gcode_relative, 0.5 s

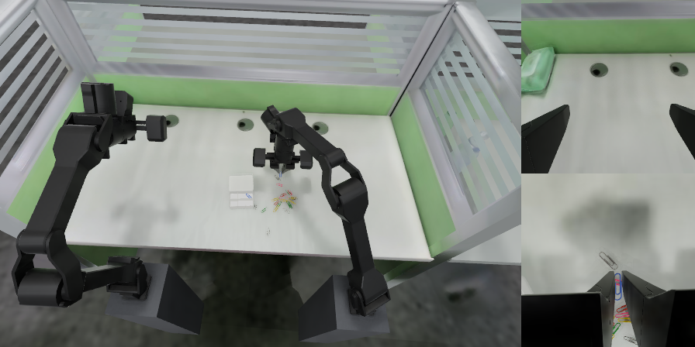R 387 -77 50, 0 0 -100, 2 -100 0, 5. L 357 316 281, 78 2 -63, 2 -100 -1, 86. Camera -143 -21 845, 54 1 -84, 6 -100 3

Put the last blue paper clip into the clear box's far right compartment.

T1 G91 G1 X-55.4 Y60.5 Z19.1 A1.9 B-12.7 C28.4 S1.6
